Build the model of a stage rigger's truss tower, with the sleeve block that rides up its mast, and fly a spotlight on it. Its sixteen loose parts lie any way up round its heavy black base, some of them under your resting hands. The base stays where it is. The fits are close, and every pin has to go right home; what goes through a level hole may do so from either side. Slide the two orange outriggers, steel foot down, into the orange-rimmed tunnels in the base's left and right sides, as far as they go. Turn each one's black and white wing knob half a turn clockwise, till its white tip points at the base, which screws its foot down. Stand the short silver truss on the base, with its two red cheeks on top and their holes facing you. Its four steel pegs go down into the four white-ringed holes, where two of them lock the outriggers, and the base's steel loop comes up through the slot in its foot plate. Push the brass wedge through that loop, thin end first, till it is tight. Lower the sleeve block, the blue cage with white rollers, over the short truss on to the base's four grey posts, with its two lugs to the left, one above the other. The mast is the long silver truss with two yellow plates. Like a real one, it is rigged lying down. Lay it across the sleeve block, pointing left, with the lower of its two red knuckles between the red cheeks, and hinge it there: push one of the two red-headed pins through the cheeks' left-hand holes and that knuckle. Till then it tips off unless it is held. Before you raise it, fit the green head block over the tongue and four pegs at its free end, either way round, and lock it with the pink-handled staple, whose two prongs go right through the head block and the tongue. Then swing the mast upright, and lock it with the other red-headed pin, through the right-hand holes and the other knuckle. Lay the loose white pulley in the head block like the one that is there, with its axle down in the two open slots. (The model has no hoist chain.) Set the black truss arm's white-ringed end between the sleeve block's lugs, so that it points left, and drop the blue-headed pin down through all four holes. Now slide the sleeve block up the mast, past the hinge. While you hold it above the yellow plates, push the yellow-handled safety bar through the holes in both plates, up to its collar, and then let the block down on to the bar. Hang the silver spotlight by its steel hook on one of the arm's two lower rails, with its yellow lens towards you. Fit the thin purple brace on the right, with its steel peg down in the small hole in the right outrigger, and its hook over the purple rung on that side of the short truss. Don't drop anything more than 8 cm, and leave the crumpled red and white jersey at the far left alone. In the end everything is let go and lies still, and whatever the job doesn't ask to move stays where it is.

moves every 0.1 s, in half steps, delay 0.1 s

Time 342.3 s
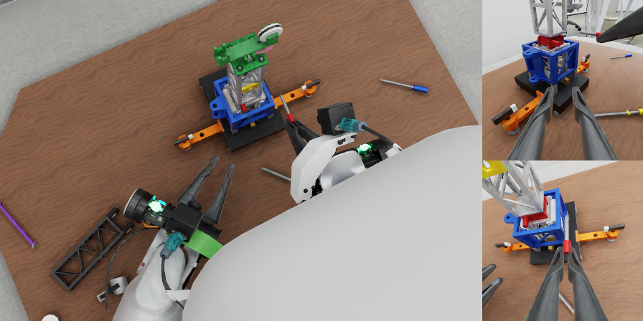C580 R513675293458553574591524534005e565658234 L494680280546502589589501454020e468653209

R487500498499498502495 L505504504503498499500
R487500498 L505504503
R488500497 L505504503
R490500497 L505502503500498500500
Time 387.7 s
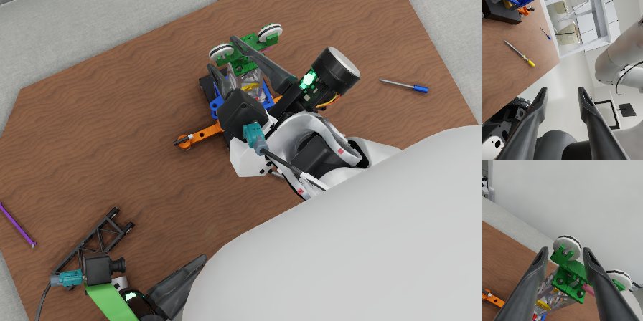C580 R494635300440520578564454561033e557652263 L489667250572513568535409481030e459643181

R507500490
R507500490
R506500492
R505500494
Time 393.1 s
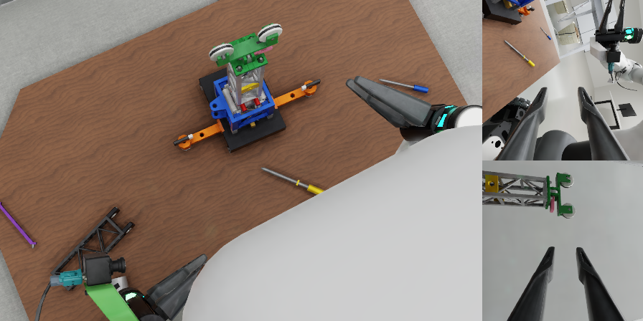C580 R528643294413477542514404476021e601631262 L489667250572513568535409481030e459643181

R519508507516492486500
R522512506520490481500
R517510506516492486500
R517510506514492485500
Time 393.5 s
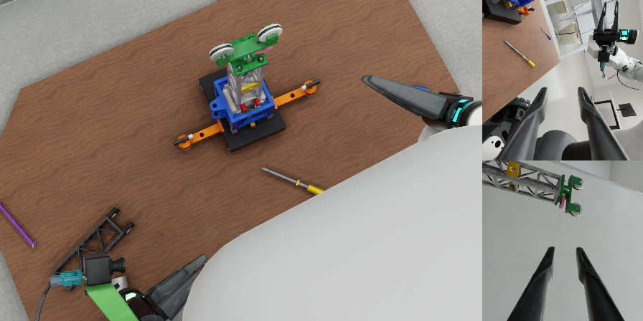C580 R532645295408483534505407465021e603627263 L489667250572513568535409481030e459643181

R521512508519490480500
R517508506514492485500e505496494
R517508506514492485500e506498492
R521516508516492481500
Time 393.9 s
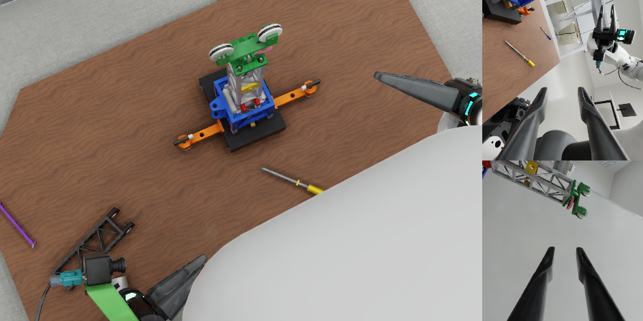C580 R535648296404491527496411455021e604625263 L489667250572513568535409481030e459643181

R516512508515494483500
R516510508513492482500
R521514508515490478500
R516512508515492483500
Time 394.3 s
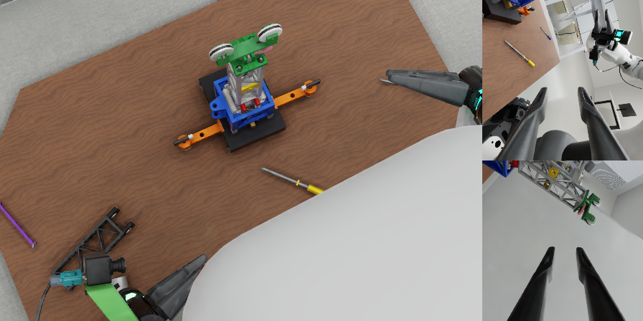C580 R540651298402502521486417445021e604623263 L489667250572513568535409481030e459643181

R516512508512492484500e502502496
R518514509514490480500
R516514508512492484500
R514514507513492482500
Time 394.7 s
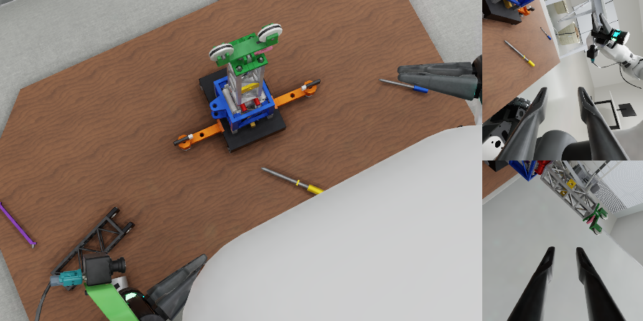C580 R543654300402514515479426436021e605622263 L489667250572513568535409481030e459643181

R518516509513490478500
R515514510512492481500
R513514509512492481500
R516518508512490479500
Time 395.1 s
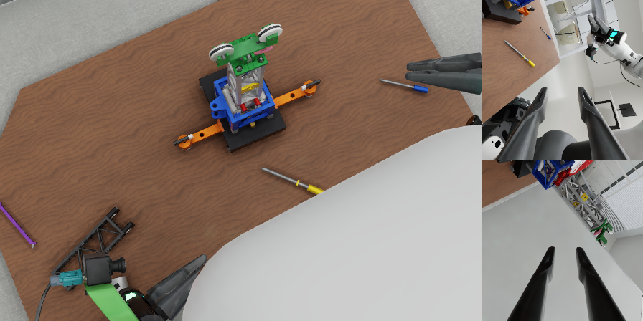C580 R547657301404528511473435429021e604620264 L489667250572513568535409481030e459643181

R515516510512492481500
R513516509510492480500
R514520507511492478500
R513518509510492480500e498510499
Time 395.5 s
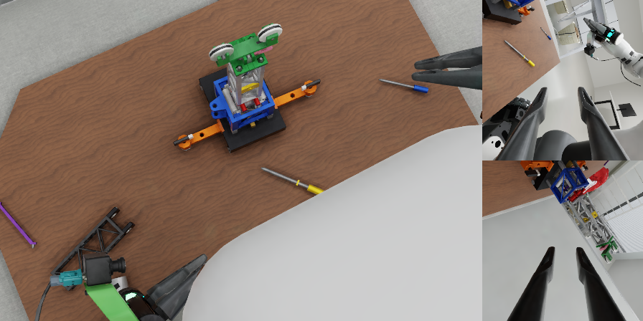C580 R550661303409542507469446422021e604620265 L489667250572513568535409481030e459643181

R513518509510492480500e496512498
R513520509510492480500
R512520508509494482500
R512520508508492479500
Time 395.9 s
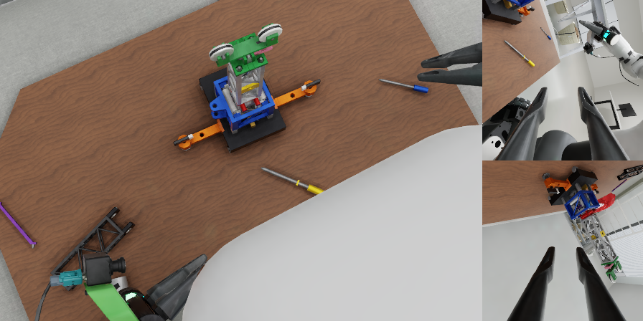C580 R553666305417555506466456417021e603622265 L489667250572513568535409481030e459643181

R512522508509492478500
R511520510508492479500
R510522507507492481500
R510524507508492479500
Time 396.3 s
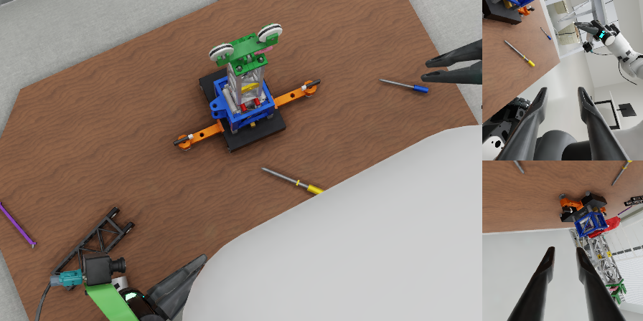C580 R556670306426567504465467412021e602624266 L489667250572513568535409481030e459643181

R511524505506492478500
R510522507506492478500
R510524507506492478500
R510526507506494478500
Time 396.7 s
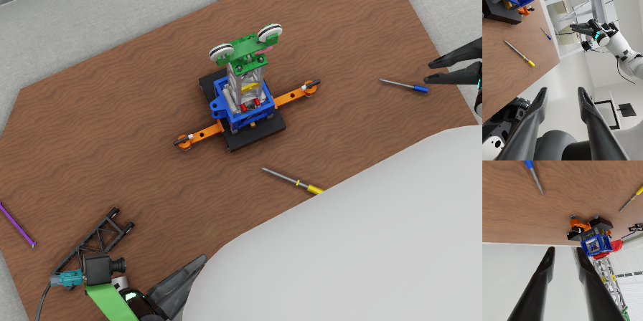C580 R559676307438579504465477409021e600626267 L489667250572513568535409481030e459643181

R508526506506494478500
R506524505505492480500
R506522505503494484500e489500513
R505516504502496487500e492496512
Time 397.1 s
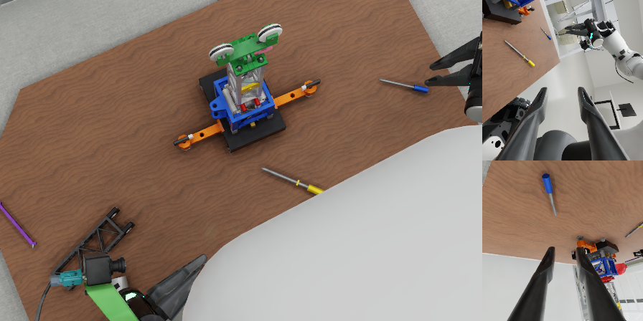C580 R561681308451587504467486407021e598628269 L489667250572513568535409481030e459643181

R505512507504496487500
R505516504504496487500
R503516504502496487500
R501514503501496489500
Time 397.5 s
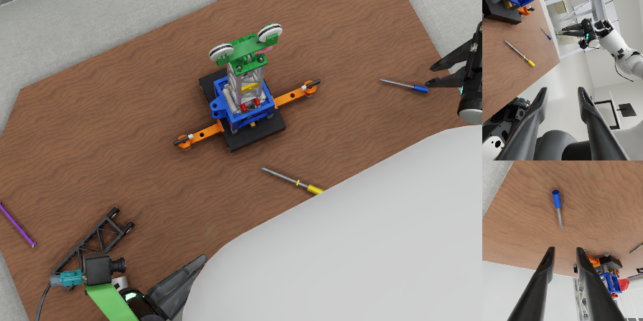C580 R563685309460592505468491406021e597628270 L489667250572513568535409481030e459643181

R501512503502496492500
R502512501502496492500
R500508500501498494500
R499506502500498496500e496492509
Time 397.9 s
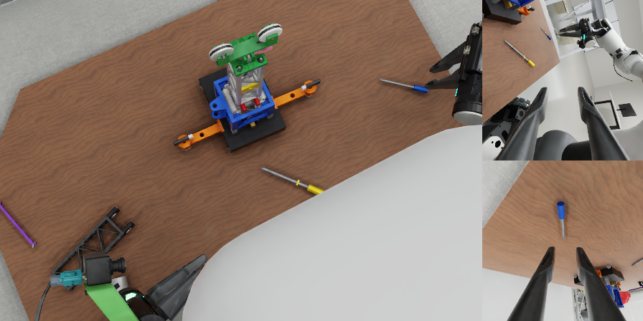C580 R564687310467594505470494405021e595630271 L489667250572513568535409481030e459643181

R501508503501498494500e495492511
R502506505503498495500
R501506503503498495500
R499506502
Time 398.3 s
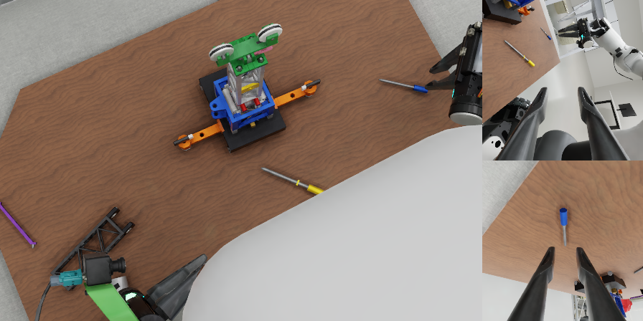C580 R564689310471596505471496404021e594629272 L489667250572513568535409481030e459643181

R497506501500498496500
R497506501
R499504502502498496500
R500504500502498496500
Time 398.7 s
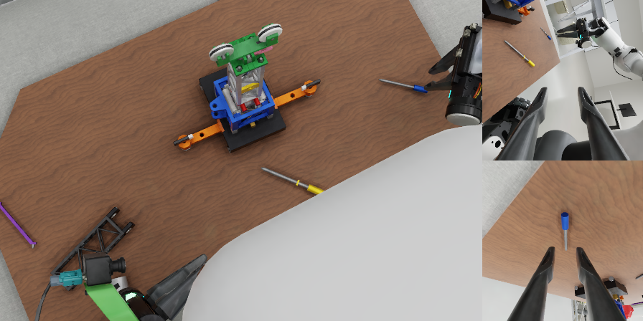C580 R564690310474596505471497404021e593630272 L489667250572513568535409481030e459643181

R500506500500498496500
R499506502
R497504501500498496500e495492511
R497504501e495490511
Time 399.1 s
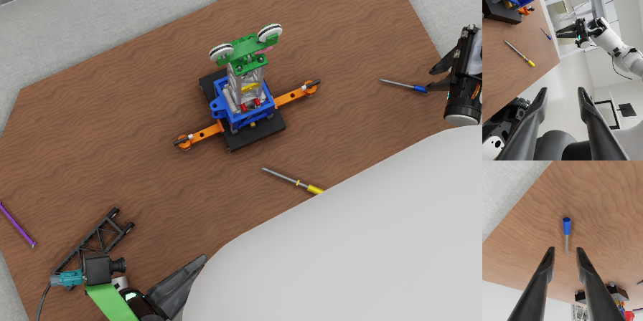C580 R565691310477597505472498404021e593630273 L489667250572513568535409481030e459643181

R500502504502496496500
R501504503
hold
hold
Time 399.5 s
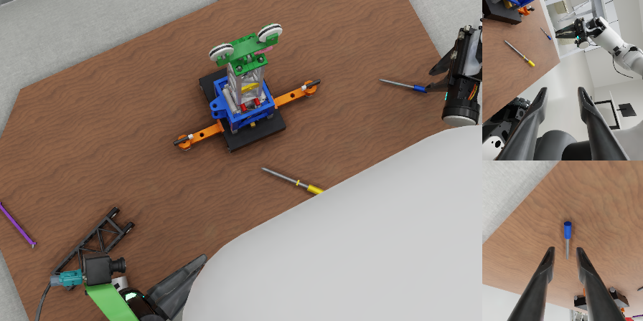C580 R565692310480598505473499404021e592630274 L489667250572513568535409481030e459643181

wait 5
R496512500
R493524501501498503500
R492528498
R494526499
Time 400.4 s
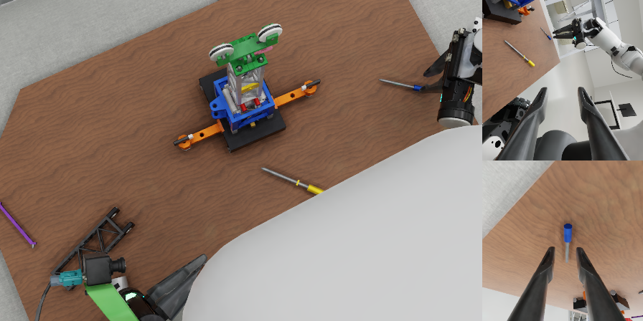C580 R564695311478597505475500403021e590632274 L489667250572513568535409481030e459643181

R494522499
R496516500
R497512501e491496509
R497510501e492492512
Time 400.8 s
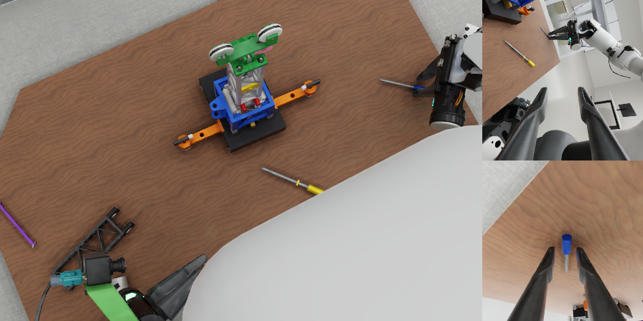C580 R563700310478597505475499403021e587634275 L489667250572513568535409481030e459643181

R500502504
hold
R500500500502502501479
R500500500502502501479
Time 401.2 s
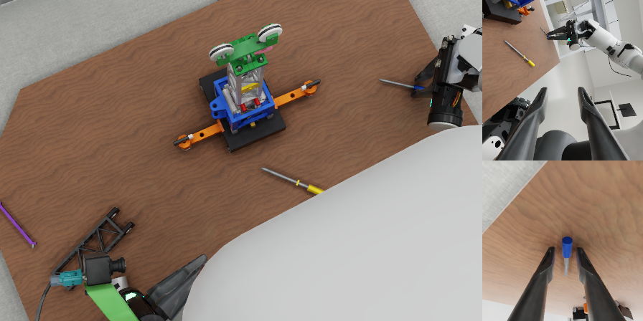C580 R563700311478597505475500403015e586633276 L489667250572513568535409481030e459643181

R503500499500500500491
R503500499500500500493
R502500501500500500493
R500500500500500500493
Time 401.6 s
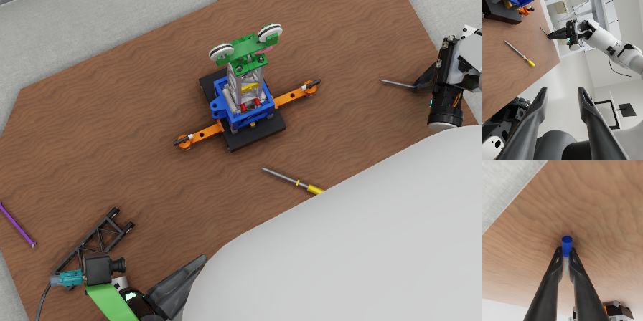C580 R563700311478597506475500403007e586633276 L489667250572513568535409481030e459643181

R500492500
R500484500
R502478501
R499472502
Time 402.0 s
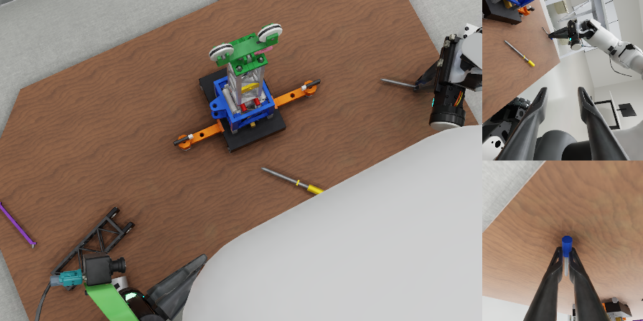C580 R563698310478597505475499403007e588632276 L489667250572513568535409481030e459643181

R499470502
R501470503
R501476503
R501488503
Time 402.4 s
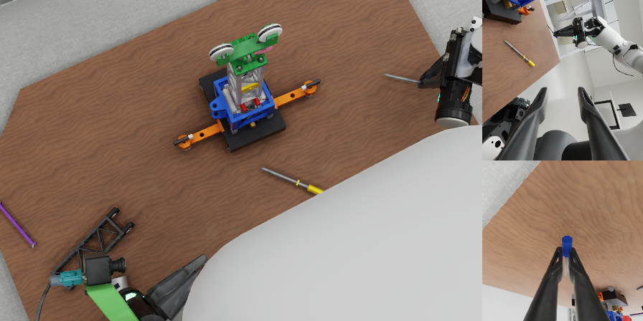C580 R563693310478597505475499403007e590629276 L489667250572513568535409481030e459643181

R499496502
hold
hold
R497488501 L497500501499500502512
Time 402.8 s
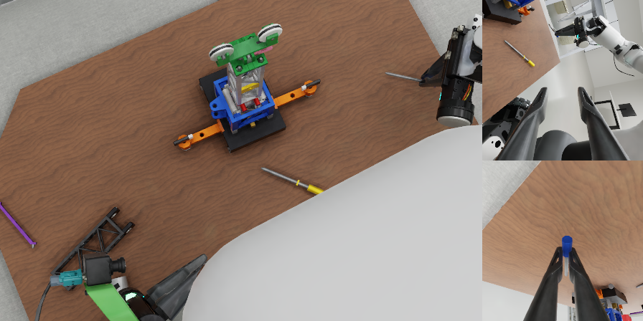C580 R563692310478597505475500403007e591628276 L489667250572513568535409481030e459643181

R493476501 L497500501501502503512
R493470501 L496498500501502503507
R493472501 L496498498500502504500
R491472500500502504493 L496500498
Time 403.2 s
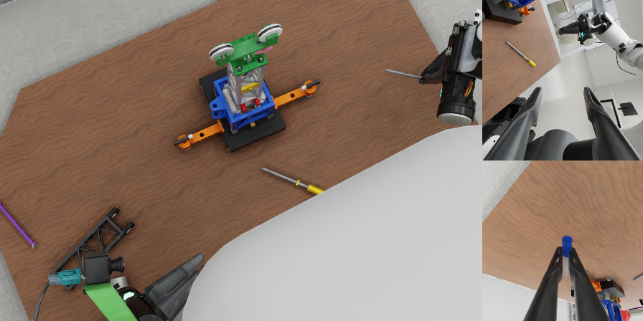C580 R562687310478597505475499403007e592625276 L488667250572514568537409480040e458642181

R489472499499502506493 L496500498
R489472499499502506493 L496500498501502503500
R489472499499502506493 L496500498
R489474499499502506493 L496500500500502504500
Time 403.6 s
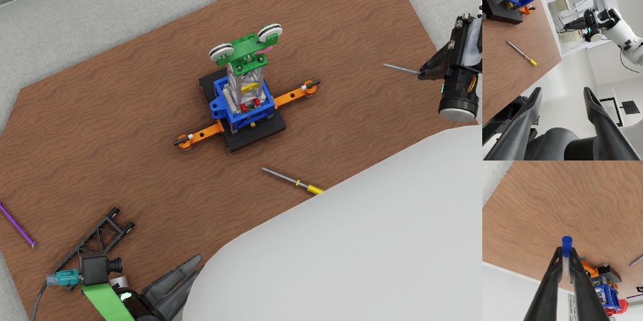C580 R559682310474596505473497404007e594623276 L488667249572515567538410480040e458642181

R493482501 L496500500
R493486501498508517493 L494498499500502504500
R491484500494512530493 L490498497501504507500
R495486497491514531493 L487498498501506512500
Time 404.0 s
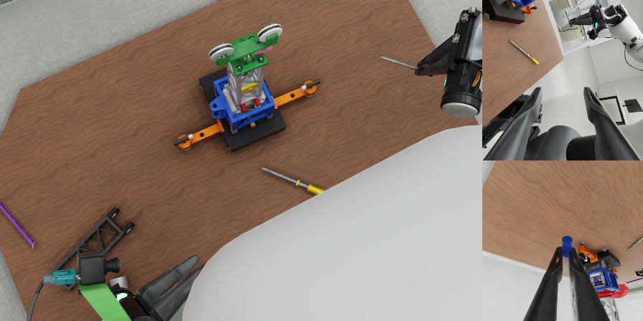C580 R557678310464593504470493405007e596621275 L487667249573517566540411479040e457641181

R495486497491516531493 L486498497502506514500
R493486496490516533493 L484498497502506514500
R492488498490516533493 L484498497503508513500
R492488498489516532493 L484498497503508513500
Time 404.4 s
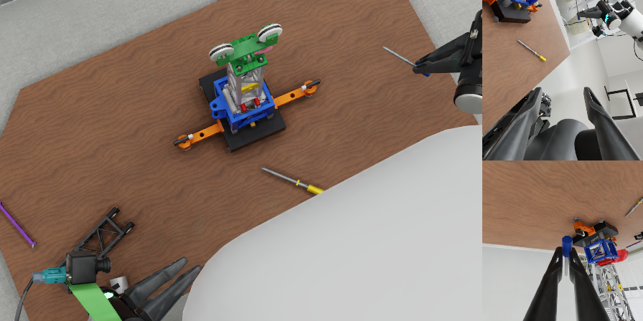C580 R555675309442582504463478410007e598620273 L484666248574523563547415477040e455639181

R492488498489516532493 L481500497502506514500
R492488498489516532493 L481500497502506514500
R493488496487516531493 L483500498502506514500
R493488496486518529493 L483502498502506514500e499498502
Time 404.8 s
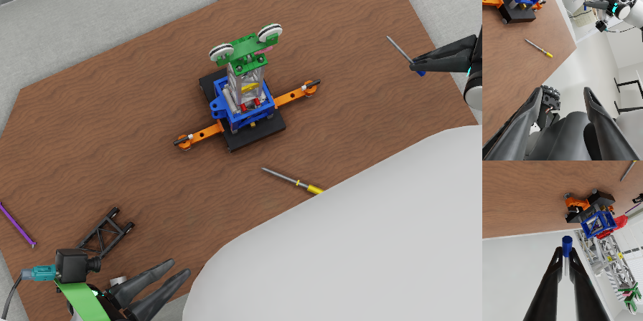C580 R553672309424565505460461417007e599620272 L480666248574529560553420473040e453637181

R492488498486518529493 L481502497501506512500e499500502
R492490498485518531493 L482502500501506512500
R492490498483518530493 L482502500503506513500
R492490498481518529493 L482502500502506514500
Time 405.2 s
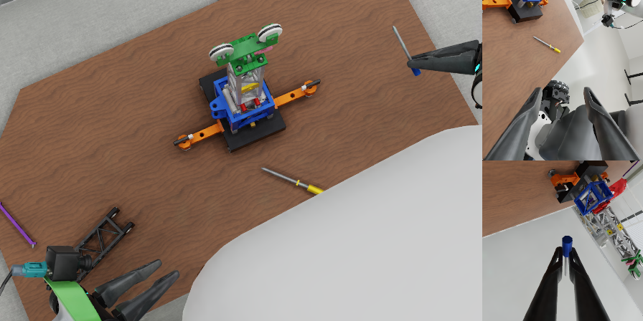C580 R551669308413548510460443428007e599621271 L477667248574535557559425469040e452636182

R490490497481518529493 L480504499500506513500
R490492497482518527493 L480504499502506514500
R491492496480518526493 L480504499502506514500
R489492495480518528493 L482504500501506512500
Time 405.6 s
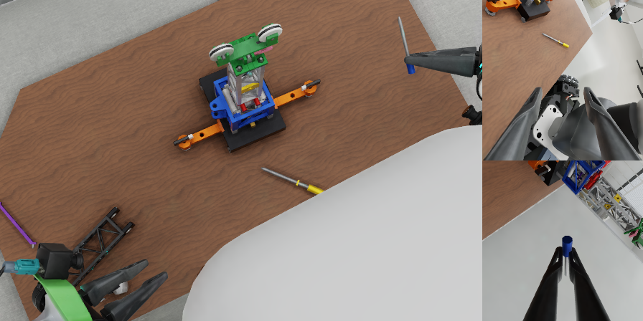C580 R549667308407531518465427442007e599623270 L473668247573541554564431466040e451635183

R488492497480518528493 L481504502503506513500
R491494496479518525493 L481506502502508514500
R491492496479518525493 L480506499500506513500
R490490497476518526493 L482506500500506513500
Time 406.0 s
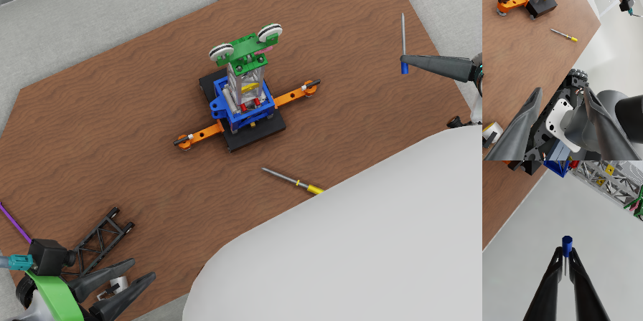C580 R547665308405516527474413459007e600626268 L470669247572547551568438462040e449634184

R488492497476518526493 L481506502502506514500
R488494497477516524493 L481506502503506513500
R490494497475516523493 L482508500501506512500
R490494497475518523493e503522477 L484508501500506513500
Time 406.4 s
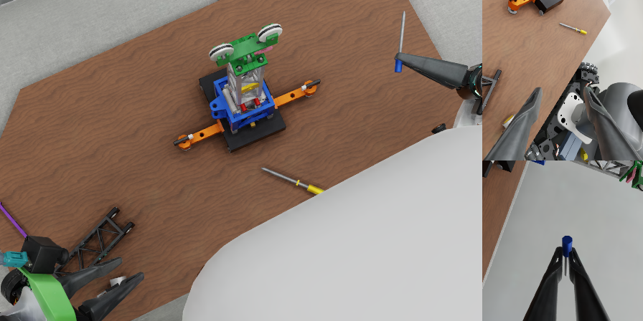C580 R545663308408504538487403477007e600628266 L466670248569553549572444458040e449634185

R490496497473518523493e502526472 L483508503502508514500
R491496496473516523493 L483508503503508513500
R490494497473516523493 L483510503501506512500
R490494497472516522493 L484510501501506512500
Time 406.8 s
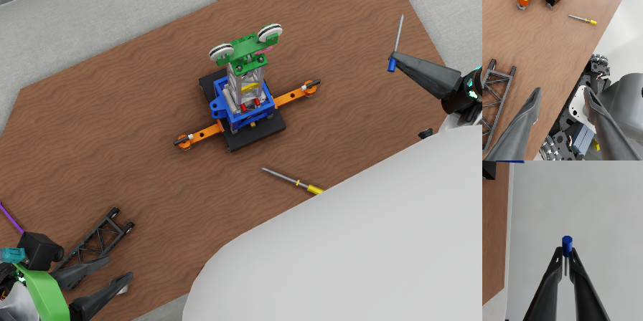C580 R542661307413497549502400497007e600632262 L462672248566559546575452454040e448634187

R490496497472516522493e499522475 L484510501503506513500
R490496497472516520493e498526472 L481510502502506514500
R491498496472516522493 L481510502500506513500
R490496497472514522493 L483510503502506514500
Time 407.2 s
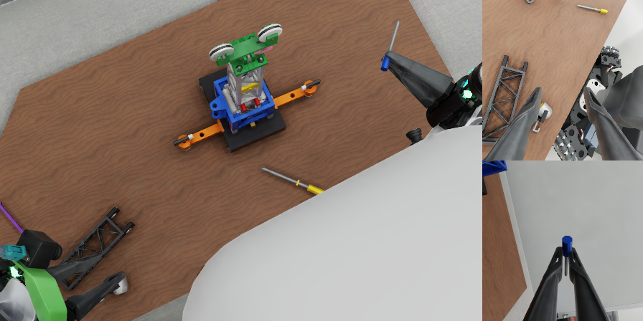C580 R540660307420495560518403517007e600635259 L460674248563564544577459451040e445629190

R489496499472514522493 L481510502502508514500
R489496499472514522493 L483510503500508513500e488480519
R487496498470512521493e494522477 L480508504502506514500
R487496498470512521493e492522476 L485510504503506513500
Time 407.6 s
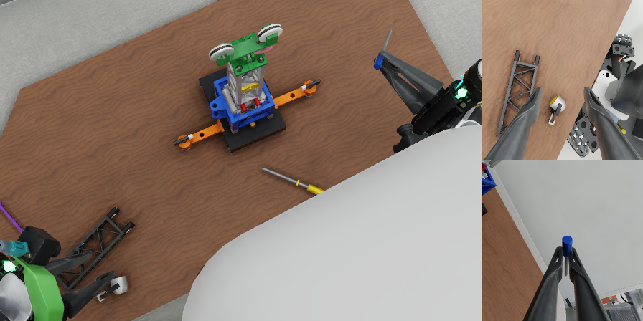C580 R538659307427497569535413534007e599638257 L456676249559569542578467446040e442625194

R492498498470514521493 L485512504500506513500
R490498497470512521493 L485512504503506513500
R487498498470510521493 L487514503503506513500
R487498498470510521493 L487514505500506513500
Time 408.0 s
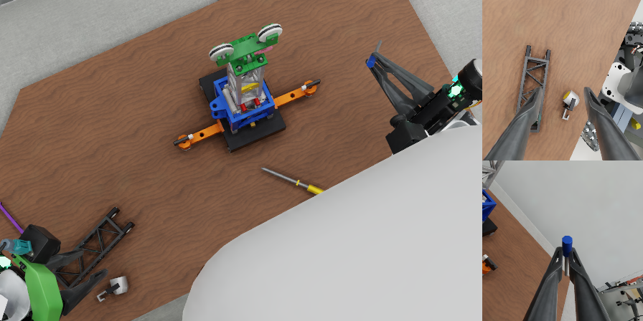C580 R535658306434503575551429548007e598641253 L453679249554574540578475442040e442625196

R488496501470510521493 L487514505501506512500
R488496501470510521493 L487514503501506512500
R487494500470510521493 L489514504503506513500
R487496498470508521493 L488516505503506513500
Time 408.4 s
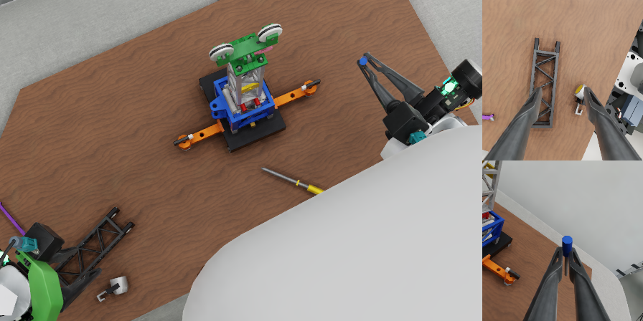C580 R533658306439511578565450558007e596643252 L451682250549578539577483439040e442626198

R487496498470506521493 L489518504500506513500
R487496500470506521493 L489516504501506512500
R486494502471508523493 L489516504503506513500e497494516
R488496501472506522493 L491516505501506512500e496492518
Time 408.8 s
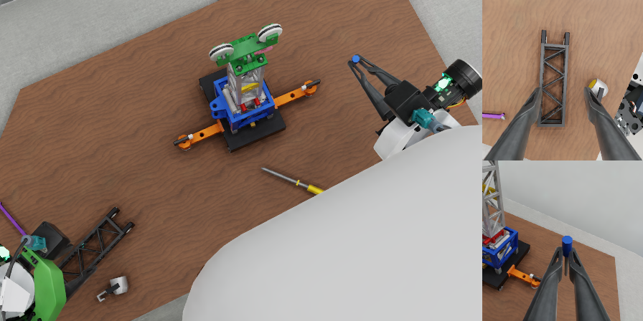C580 R530657306440520578574475563007e593646251 L449686250543582538575490435040e442627199

R488496501472506520493 L488514505501506512500
R491496500482504514493 L494510504503504508500
R492496503492502507493 L496506503
R489496504 L499504502500500504500
